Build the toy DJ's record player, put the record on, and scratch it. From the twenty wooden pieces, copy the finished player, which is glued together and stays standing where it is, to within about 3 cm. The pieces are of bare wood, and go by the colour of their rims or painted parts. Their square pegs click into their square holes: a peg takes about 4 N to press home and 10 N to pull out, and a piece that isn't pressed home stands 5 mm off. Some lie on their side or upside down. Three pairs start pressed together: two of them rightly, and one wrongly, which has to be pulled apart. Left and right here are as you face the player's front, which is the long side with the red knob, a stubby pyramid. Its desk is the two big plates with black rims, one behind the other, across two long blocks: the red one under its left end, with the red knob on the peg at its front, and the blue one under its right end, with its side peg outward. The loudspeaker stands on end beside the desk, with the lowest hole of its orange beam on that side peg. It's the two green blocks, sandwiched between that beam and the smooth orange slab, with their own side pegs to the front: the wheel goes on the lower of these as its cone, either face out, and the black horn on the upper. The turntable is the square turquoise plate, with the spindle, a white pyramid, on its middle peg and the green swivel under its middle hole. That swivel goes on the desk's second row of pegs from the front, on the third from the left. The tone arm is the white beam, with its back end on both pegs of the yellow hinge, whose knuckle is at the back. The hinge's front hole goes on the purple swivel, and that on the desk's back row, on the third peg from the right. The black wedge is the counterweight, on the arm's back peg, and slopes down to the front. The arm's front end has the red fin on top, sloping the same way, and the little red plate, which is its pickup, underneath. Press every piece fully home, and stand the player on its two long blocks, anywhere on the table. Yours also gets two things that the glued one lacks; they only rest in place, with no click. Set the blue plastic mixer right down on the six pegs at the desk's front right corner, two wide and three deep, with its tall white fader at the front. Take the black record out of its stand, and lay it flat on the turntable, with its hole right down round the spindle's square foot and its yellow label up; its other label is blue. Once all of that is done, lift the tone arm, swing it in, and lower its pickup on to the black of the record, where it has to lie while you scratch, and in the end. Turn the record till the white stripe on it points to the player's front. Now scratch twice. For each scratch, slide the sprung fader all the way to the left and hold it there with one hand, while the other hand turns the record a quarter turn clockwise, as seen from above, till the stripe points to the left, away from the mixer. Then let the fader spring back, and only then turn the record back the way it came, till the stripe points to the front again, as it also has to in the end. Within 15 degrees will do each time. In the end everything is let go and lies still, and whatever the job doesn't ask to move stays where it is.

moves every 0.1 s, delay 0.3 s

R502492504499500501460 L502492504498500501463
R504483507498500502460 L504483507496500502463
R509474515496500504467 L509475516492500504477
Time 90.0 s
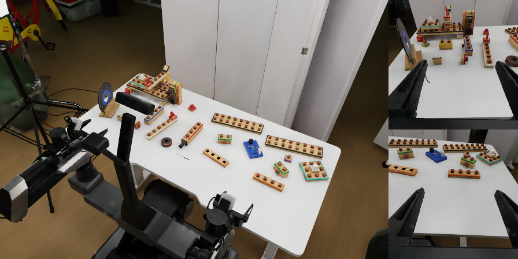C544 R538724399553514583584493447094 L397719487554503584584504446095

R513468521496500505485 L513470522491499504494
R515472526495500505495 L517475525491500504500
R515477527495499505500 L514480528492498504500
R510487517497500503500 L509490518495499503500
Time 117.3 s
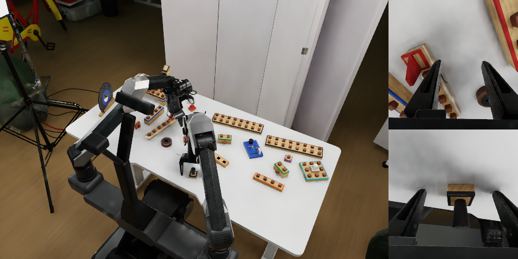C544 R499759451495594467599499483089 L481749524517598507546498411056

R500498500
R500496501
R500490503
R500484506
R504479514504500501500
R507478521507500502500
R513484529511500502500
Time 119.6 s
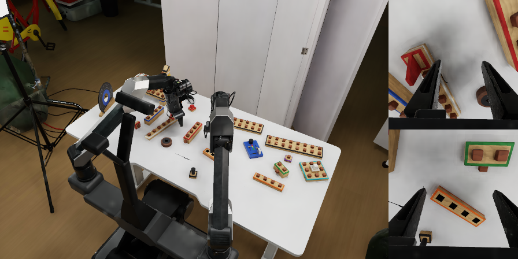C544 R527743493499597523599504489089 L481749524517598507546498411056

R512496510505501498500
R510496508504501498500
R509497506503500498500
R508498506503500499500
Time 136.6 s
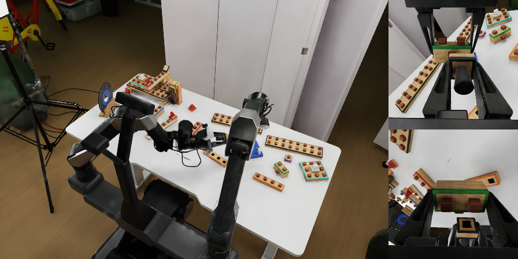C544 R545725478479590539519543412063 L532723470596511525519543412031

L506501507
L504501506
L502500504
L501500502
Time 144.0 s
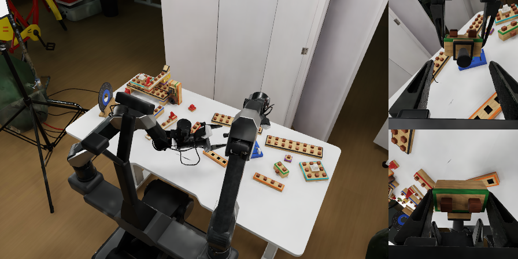C544 R546725478481590539522543412063 L527721473595511530522545413077

R527514476497488487490 L484523525499497520500
R525512474497487488490 L486525526498497520500
R525511472496487489490 L485521524497498519500
R524511472495487489490 L484518524496497519500
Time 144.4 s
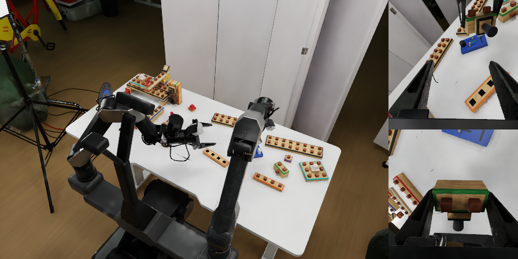C544 R555731471489594534544535417063 L517726478590530531514548413077

R521511471494487490490 L481515523496497518500
R519510471494487490490 L479514521496497518500
R516509474495489492490 L474514519495497518500
R513507477495490494490 L472511517494497518500
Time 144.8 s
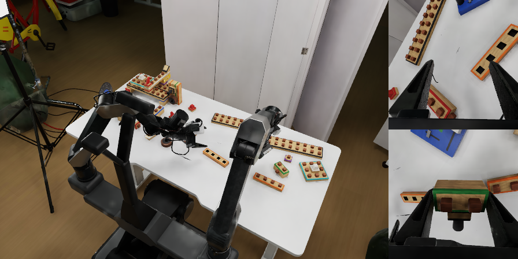C544 R564736461498597526566521427063 L510736486577556531502546411077

R511506480495492495490 L469508516494497518500
R510506483496493496490 L468506515493496517500
R507505486497494496490 L466503512493496516500
R506505488497495497490 L465501510493496516500
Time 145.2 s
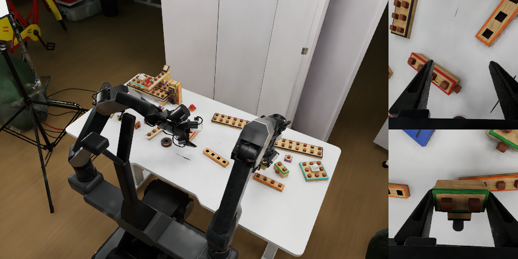C544 R569740452504598518578508438063 L498743492557577528493538408077

R504505490498496498490 L465498507492496515500
R504505492498497498490 L465496505492496514500
R502506494 L464494504492496514500
R501506497 L464492503492496514500
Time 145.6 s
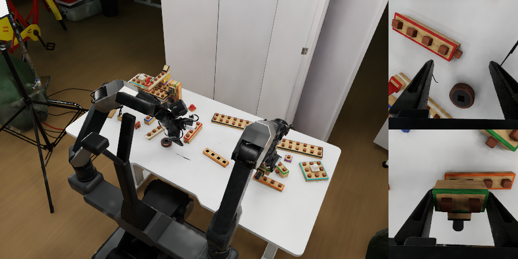C544 R571742447507599515584503445063 L484745494536591521490526404077

R500506498 L466491502492496513500
R499506499 L469490501491496512500
R498506500 L475490502491496511500
R498507500 L481491504492496511500
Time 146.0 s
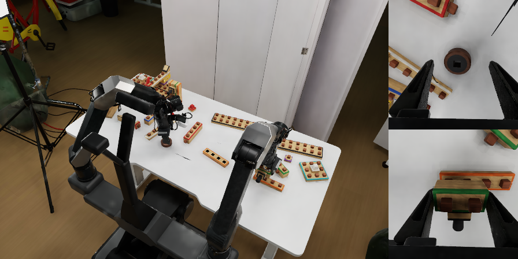C544 R571745446507599514585501447063 L469743494515598511491512401077

R499504500 L496499506495497507500
R500502499 L508505508498498503500
L512508507
L510507506
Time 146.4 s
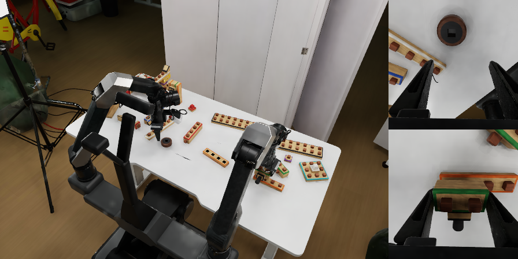C544 R570747446508599514585501447063 L461739495501600501494501400077

L507507505
L506506504
L505507504
L504507503
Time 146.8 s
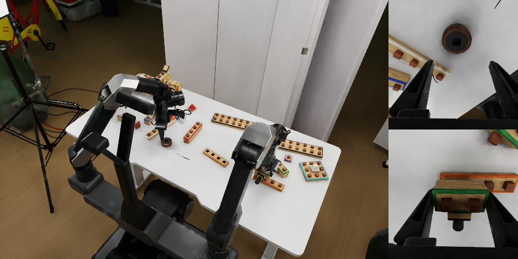C544 R570747446508599514585501447063 L466742497500600501494501400077

L502507503
L501507502
L500508502
L498509501
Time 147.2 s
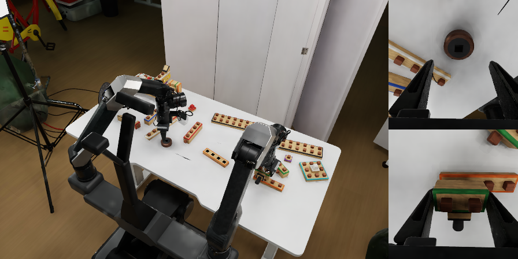C544 R570747446508599514585501447063 L467744498501600501494501400077

L498506501
L499503501
hold
hold
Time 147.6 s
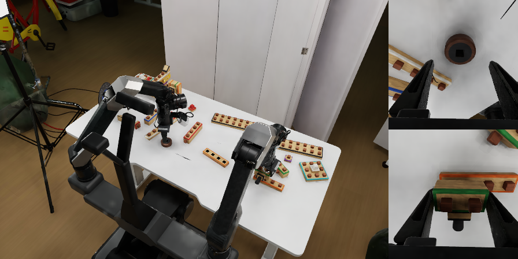C544 R570747446508599514585501447063 L467747498501600501494501400077

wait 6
R500503500500499499490
R500506501
R499505500
R499503501
R499503501
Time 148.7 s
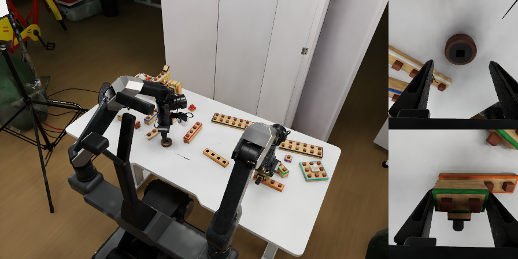C544 R571748446509599515585500447063 L467747498501600501495501400077

R499503500
R499504500
R499503500499499501490
R499503499
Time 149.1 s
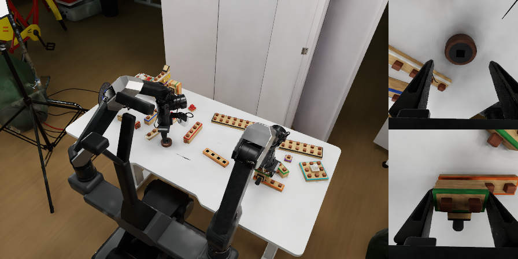C544 R571749446509598515585500447063 L467747498501600501495501400077

R499502499
hold
hold
hold
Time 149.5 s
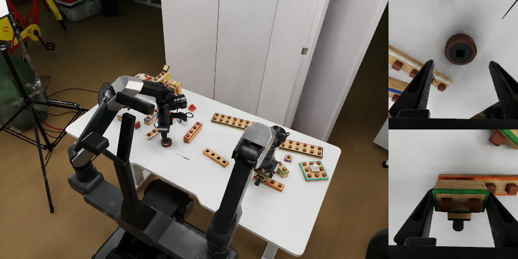C544 R571749446509599514585500447063 L467747498501600501495501400077

R499501499
R499502499499499500490
R499502499
R499502499
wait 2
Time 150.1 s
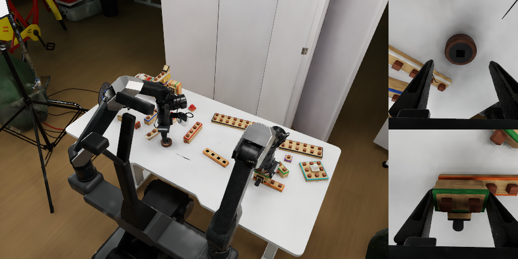C544 R570750446508599514585500448063 L467747498501600501495501400077

hold
hold
R499503499499499500490
R498507497
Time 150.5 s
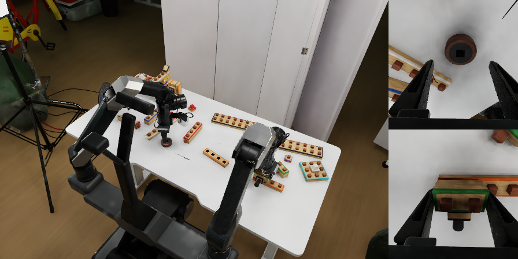C544 R570750445508599513585500448063 L467747498501600501495501400077

R497509496498499501490
R496511495497499502490
R495513493496500503490
R494515490494500504490
R493516489494500504490
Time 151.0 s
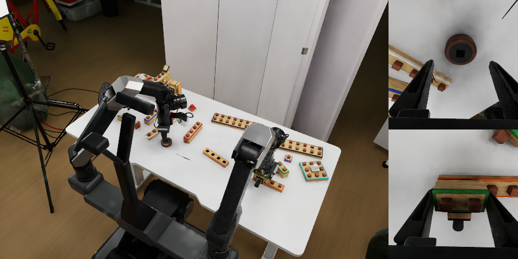C544 R570751445509599514586500449063 L467747498501600501495501400077

R492517487493500505490
R491517486492500505490
R490519485491500506490
R489521483490500506490
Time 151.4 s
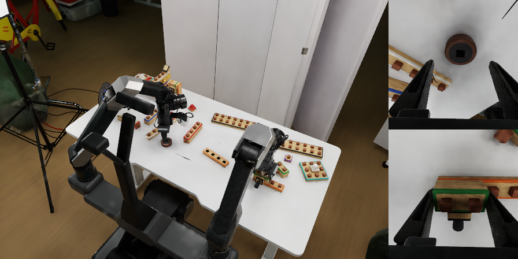C544 R570752445509599514586500449063 L467747498501600501495501400077

R487523481490500507490
R486525479489500508490
R500500500500500500490
hold
R498503498
R498503498
R499502499499500501518
R500500500500500500518
R499498500500500500515
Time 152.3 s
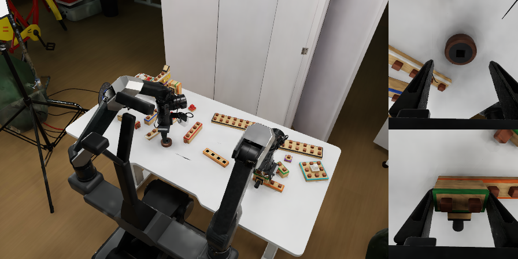C544 R570752445509599514586500449063 L467747498501600501495501400077

R500496500
R500490500
R500484500
R505475504501503500500
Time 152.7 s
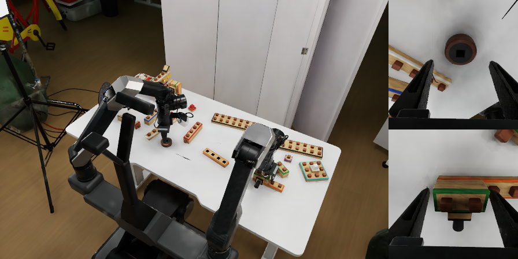C544 R569752445508599513586500449080 L467747498501600501495501400077

R510469508501507500500
R519473514502512499500
R526480517501516499500
R527488516500516500500
